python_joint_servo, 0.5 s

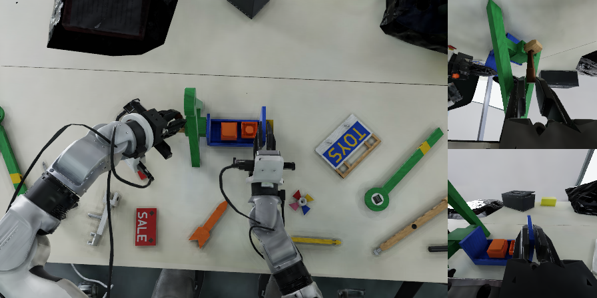R joints -19 -1 26 9 5 -1 -27, 379 -34 74, 100 7 0, 7 -100 0, 7. L joints -76 71 -69 4 98 -35 14, 370 125 104, 53 -51 -67, 66 75 -5, 14. Camera 145 19 834, 24 2 -97, 10 -100 0
right.servo_j([-0.340, -0.017, 0.457, 0.155, 0.083, -0.025, -0.463])
right.gripper.move(0.007)
left.servo_j([-1.327, 1.247, -1.203, 0.064, 1.703, -0.616, 0.249])
left.gripper.move(0.014)

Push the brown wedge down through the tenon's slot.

right.gripper.move(0.000)
left.servo_j([-1.318, 1.242, -1.205, 0.073, 1.695, -0.615, 0.250])
left.gripper.move(0.000)
